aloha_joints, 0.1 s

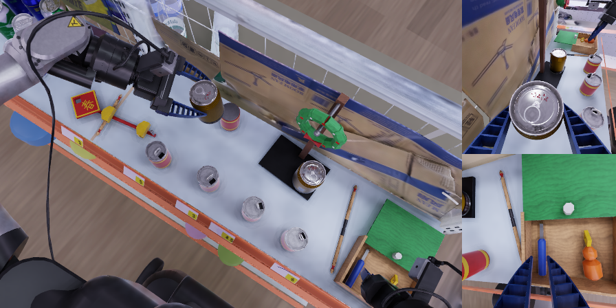R joints 14 -98 -17 -136 -88 56 -40, 321 -275 68, 36 23 -90, -6 -96 -26, 20. L joints -74 94 -77 -86 -8 -58 3, 444 220 194, 29 -86 -43, -95 -32 0, 65. Camera 201 4 843, 25 15 -96, 52 -85 0
[-1.288, 1.648, -1.341, -1.492, -0.146, -1.006, 0.055, 0.64, 0.241, -1.715, -0.296, -2.378, -1.531, 0.978, -0.691, 0.20]

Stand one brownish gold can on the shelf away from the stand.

[-1.154, 1.669, -1.363, -1.485, -0.080, -0.863, 0.145, 0.54, 0.241, -1.715, -0.296, -2.378, -1.531, 0.978, -0.691, 0.19]
